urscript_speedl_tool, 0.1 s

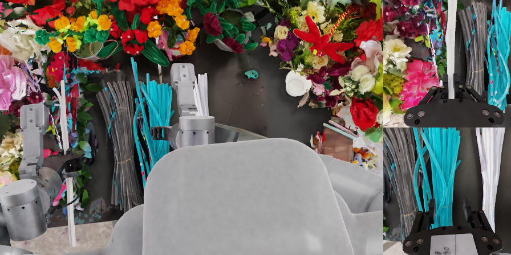R -42 1221 244, -21 94 27, 98 19 7, 42. L -241 1150 182, 5 87 49, 99 -12 10, 7. Camera 1329, 0 98 20, 100 0 0

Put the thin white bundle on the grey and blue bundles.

speedl(in_tool([-0.002, 0.220, 0.033, -0.24, 0.03, 0.02]), a=5) # right
rq_move(104) # right
speedl(in_tool([0.000, 0.000, 0.000, 0.00, 0.00, 0.00]), a=5) # left
rq_move(255) # left
